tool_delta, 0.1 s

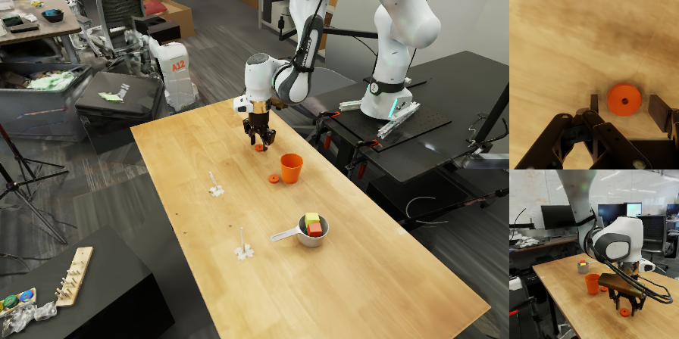R 11 738 930, 1 100 0, 75 -1 -66, 59. Camera 755, -1 68 73, 100 1 0

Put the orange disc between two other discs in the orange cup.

R503501500501499500459
